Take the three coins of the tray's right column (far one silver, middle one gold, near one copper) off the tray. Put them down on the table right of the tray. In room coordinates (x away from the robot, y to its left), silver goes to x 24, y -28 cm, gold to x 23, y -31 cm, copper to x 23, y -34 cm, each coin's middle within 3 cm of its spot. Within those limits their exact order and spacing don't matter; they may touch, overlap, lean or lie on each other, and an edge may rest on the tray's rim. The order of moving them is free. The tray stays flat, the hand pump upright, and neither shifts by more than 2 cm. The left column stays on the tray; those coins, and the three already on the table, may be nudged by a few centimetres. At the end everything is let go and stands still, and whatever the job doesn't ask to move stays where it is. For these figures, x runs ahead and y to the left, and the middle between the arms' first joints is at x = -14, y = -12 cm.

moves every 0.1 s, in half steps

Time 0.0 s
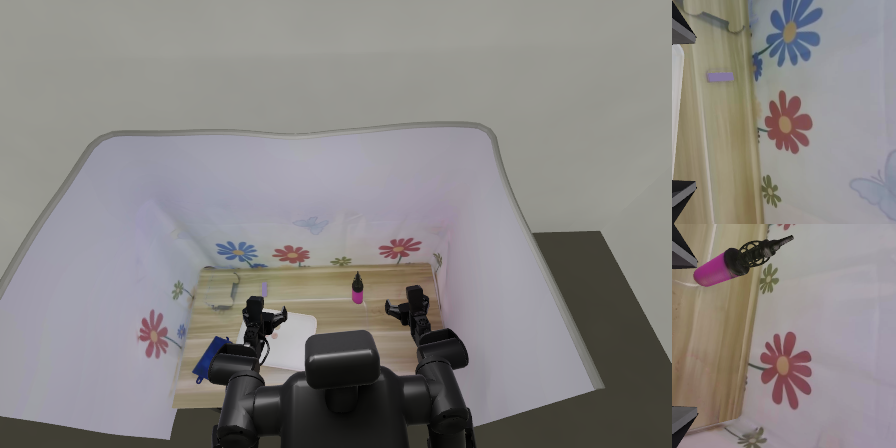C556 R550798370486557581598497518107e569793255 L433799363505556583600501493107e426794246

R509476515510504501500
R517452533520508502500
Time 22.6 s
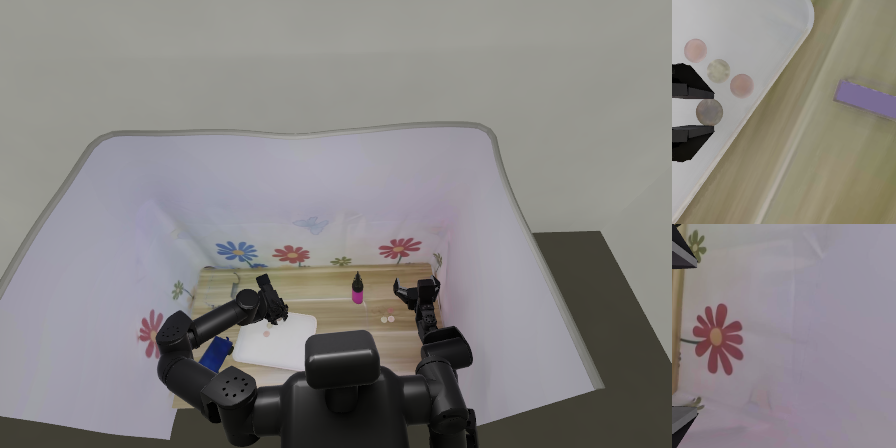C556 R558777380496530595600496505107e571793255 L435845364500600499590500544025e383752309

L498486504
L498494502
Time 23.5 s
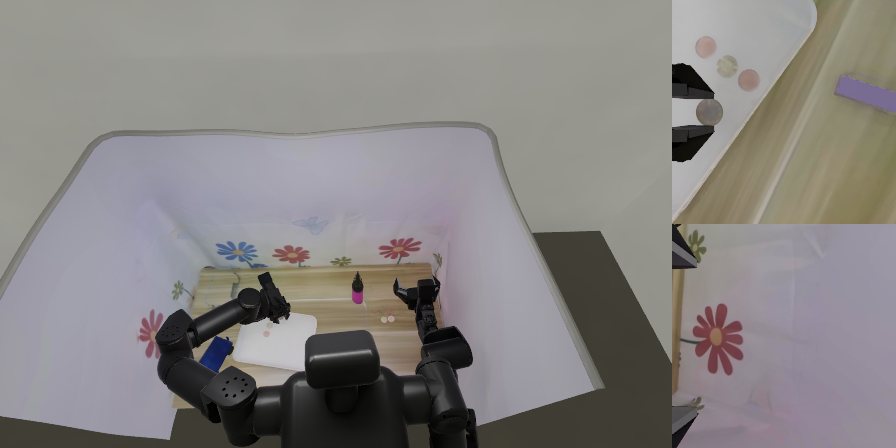C556 R558777380496530595600496505107e571793255 L439841365500600500588500547025e384753310

L611468504503480490490
L636480497500470482490
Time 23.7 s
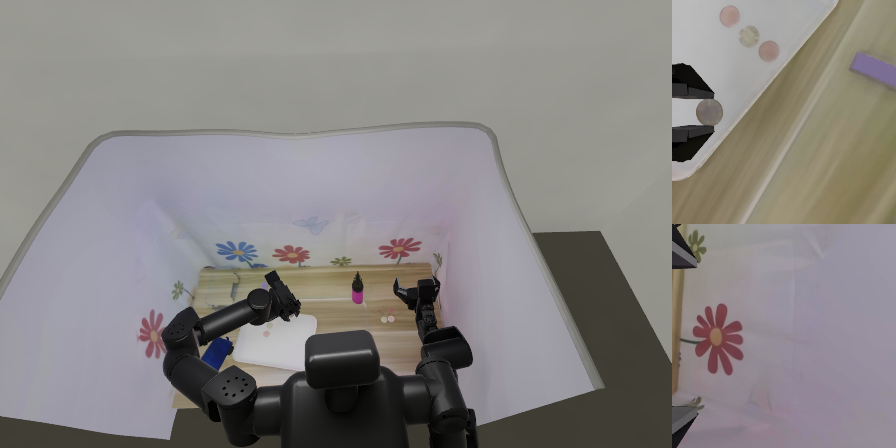C556 R558777380496530595600496505107e571793255 L451838366504600501583496555025e387755312

L644492497500460478490
L642498495500456476490
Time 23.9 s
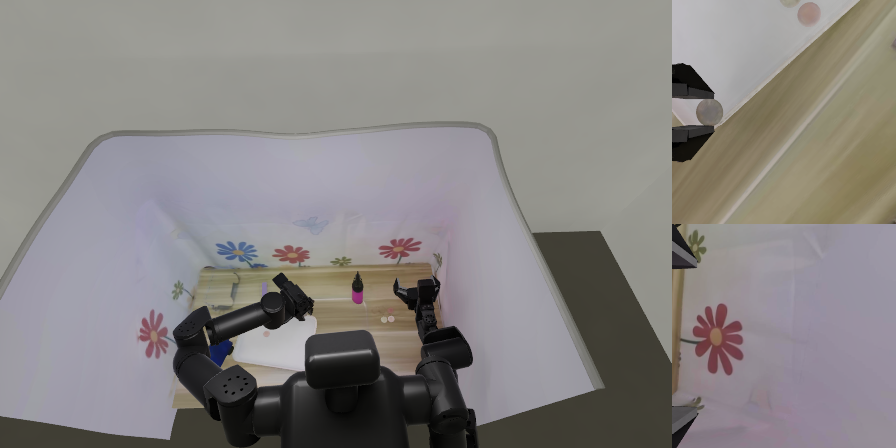C556 R558777380496530595600496505107e571793255 L465837366512599503573489568025e393761315

L640500493500456474490
L634502495500454476490e583576502
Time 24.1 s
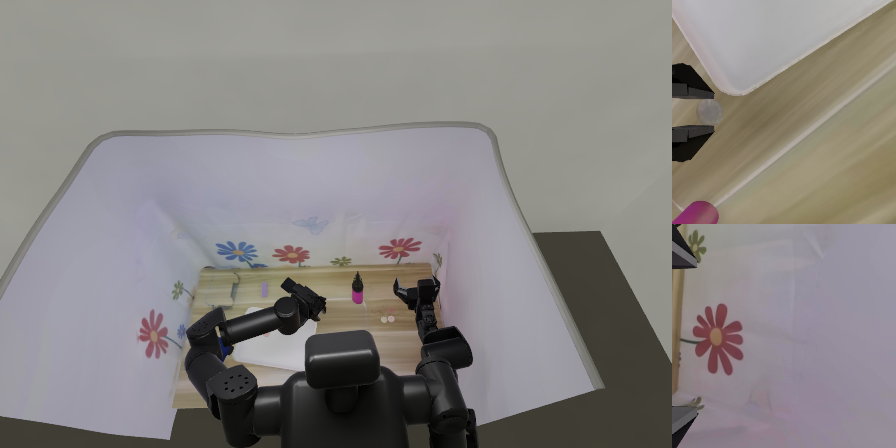C556 R558777380496530595600496505107e571793255 L479837367520598506559483579025e400767316

L636502493498454476490e594580495
L640502491498452474490
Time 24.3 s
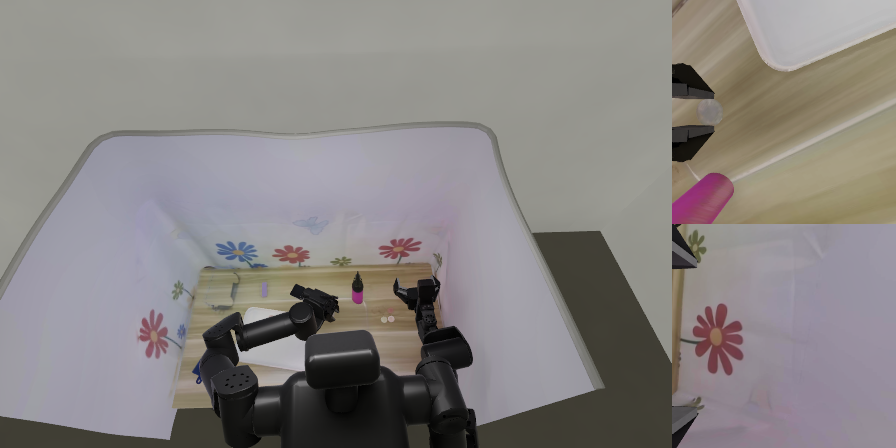C556 R558777380496530595600496505107e571793255 L492837367527596510542479588025e410775316

L640502495500452474490
L642504495500458476490
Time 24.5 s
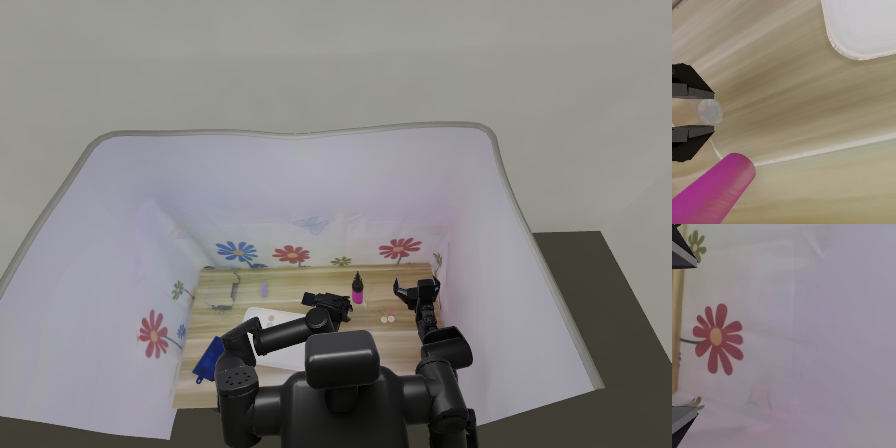C556 R558777380496530595600496505107e571793255 L507837367533593516524475594025e423781315

L640506495498464480490
L620518495497476488490
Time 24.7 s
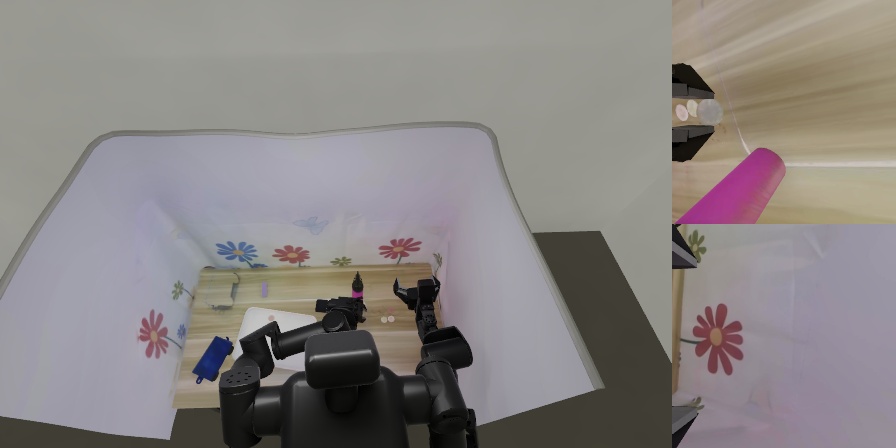C556 R558777380496530595600496505107e571793255 L520838367537591520511474596025e435785313

L600530495497486492490e604520474
L566544498500492496490e572514475
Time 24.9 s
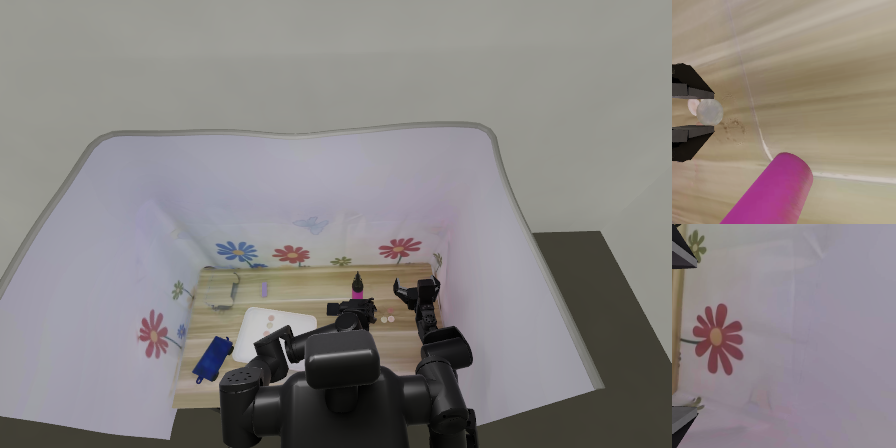C556 R558777380496530595600496505107e571793255 L529841367538590522507474596025e444786312

L546552494
L522542498
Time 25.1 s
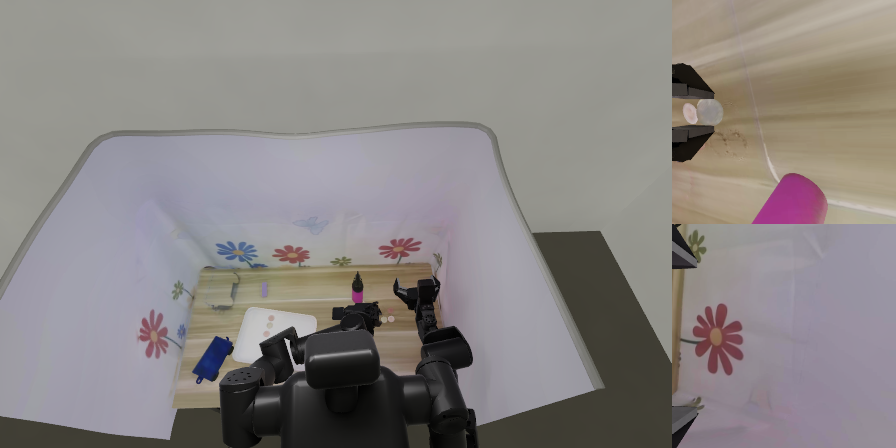C556 R558777380496530595600496505107e571793255 L533846366538590521505475597025e448786312

L510524503
L502508504500502502514
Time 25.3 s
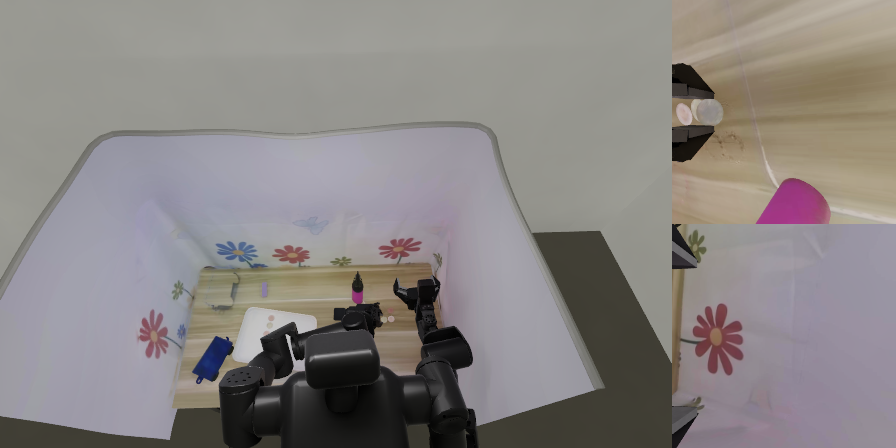C556 R558777380496530595600496505107e571793255 L534848366538590521505475597026e448784314

L500500502500502502513
L502496502502500500509
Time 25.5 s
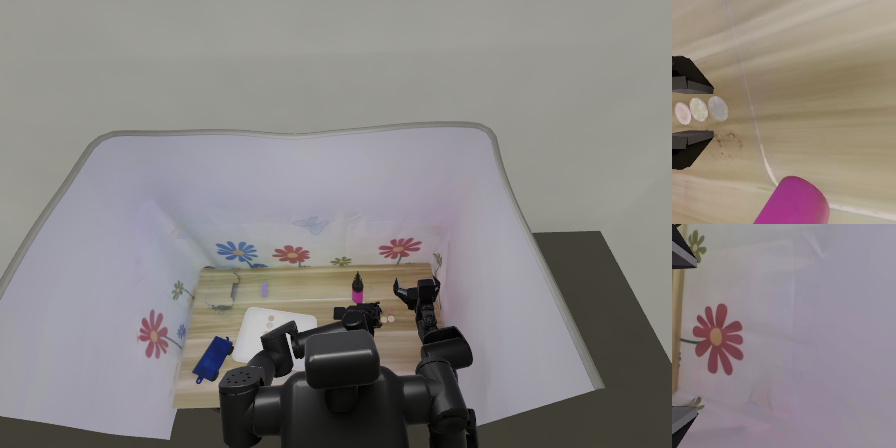C556 R558777380496530595600496505107e571793255 L534848367538590521506475597035e448784315

hold
hold
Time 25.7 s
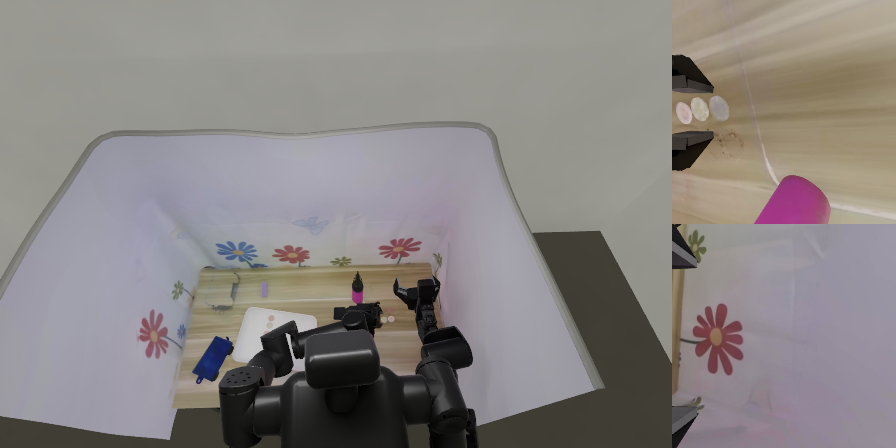C556 R558777380496530595600496505107e571793255 L534848367538590522506474596036e448784315

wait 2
L500480496
L497460494
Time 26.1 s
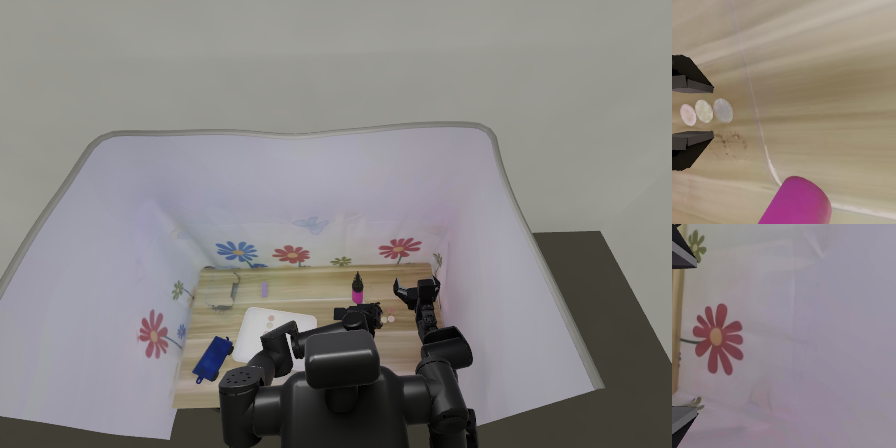C556 R558777380496530595600496505107e571793255 L534846366538590521506475597036e447784315

L494428478
L490408461
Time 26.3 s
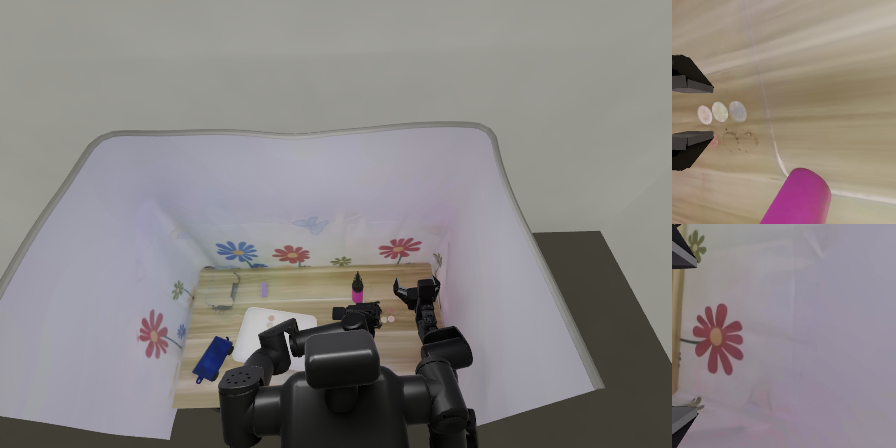C556 R558777380496530595600496505107e571793255 L533838363537590521505475597036e446782317

L498424460
L499452470
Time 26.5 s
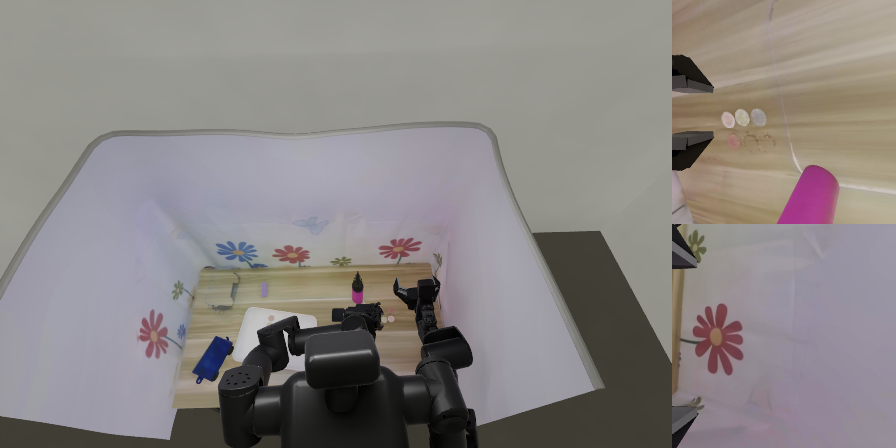C556 R558777380496530595600496505107e571793255 L533831359538590522505474597036e445781318

L497480484
L500494496
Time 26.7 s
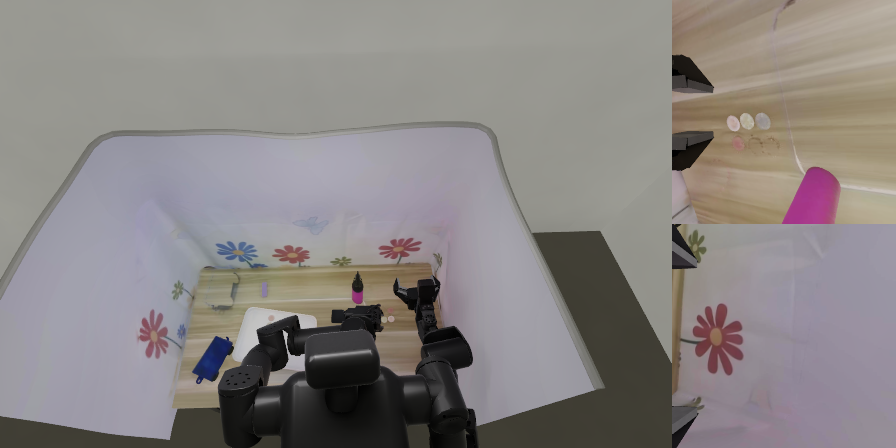C556 R558777380496530595600496505107e571793255 L533829357538590522506474596036e444781319

hold
hold
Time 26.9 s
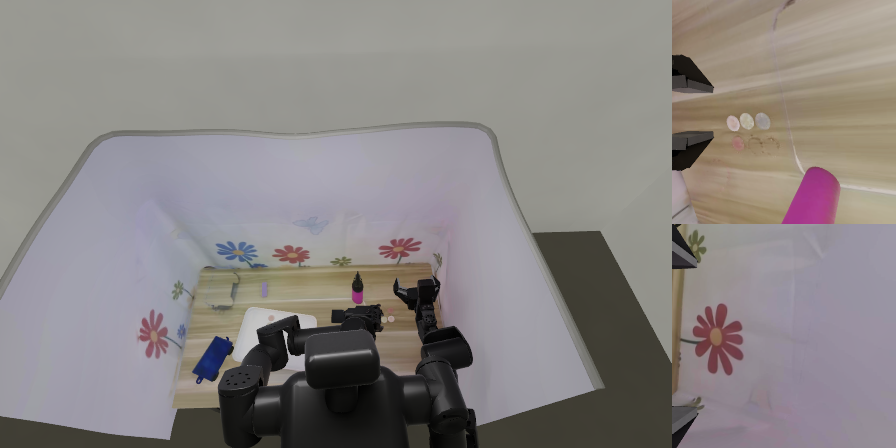C556 R558777380496530595600496505107e571793255 L533829357538590522506474596036e444781319

hold
hold
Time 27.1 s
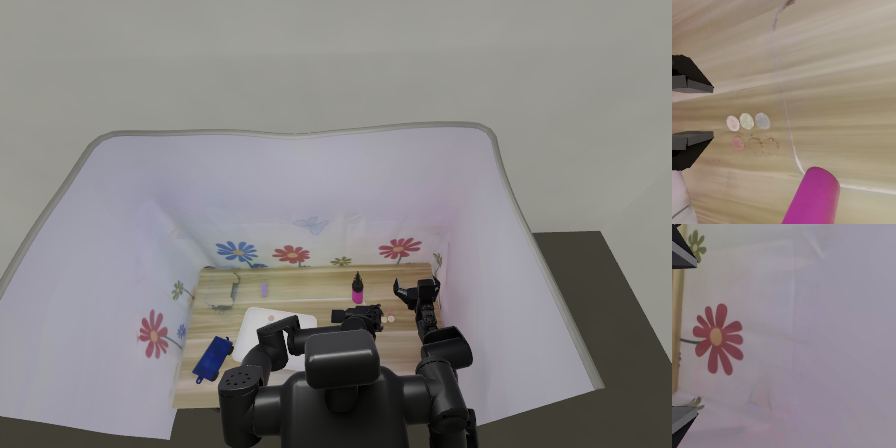C556 R558777380496530595600496505107e571793255 L532829357538590522506474596036e444781319

hold
hold
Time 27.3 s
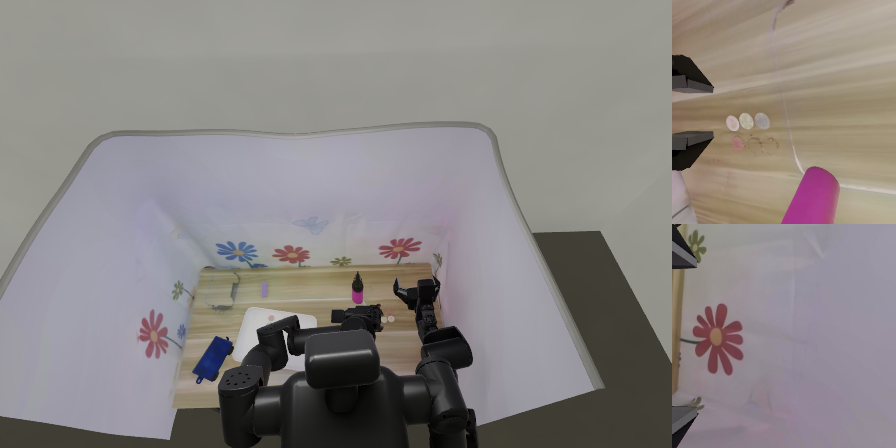C556 R558777380496530595600496505107e571793255 L532829357538590522506474596036e444781319

hold
hold
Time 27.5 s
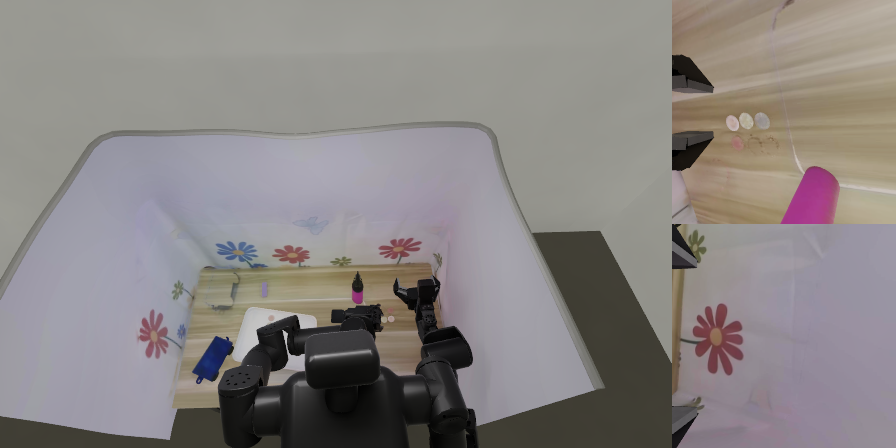C556 R558777380496530595600496505107e571793255 L532829357538590522506474596036e444781319

hold
hold
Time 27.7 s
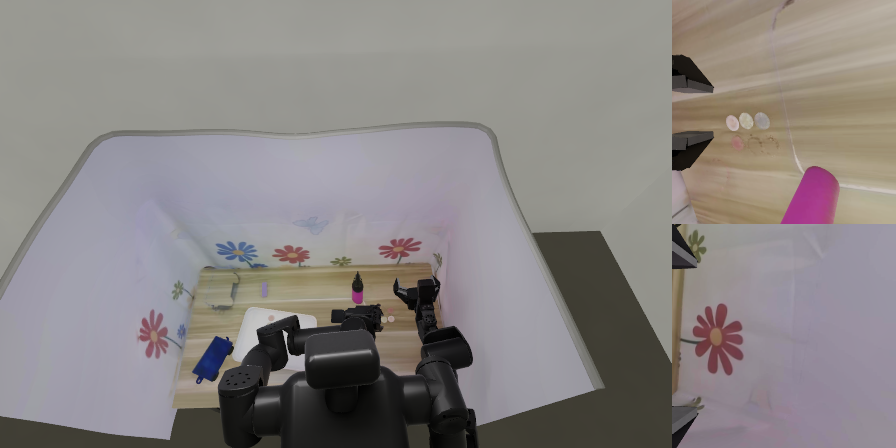C556 R558777380496530595600496505107e571793255 L532829357538590522506474596036e444781319

hold
hold
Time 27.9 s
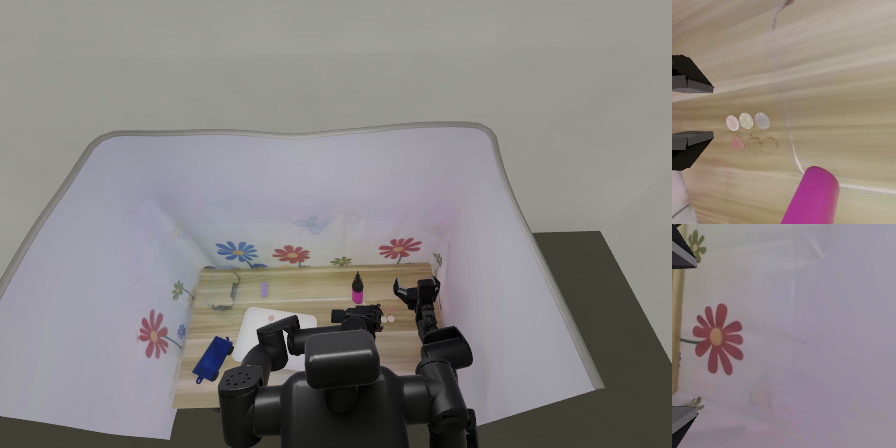C556 R558777380496530595600496505107e571793255 L532829357538590522506474596036e444781319

done
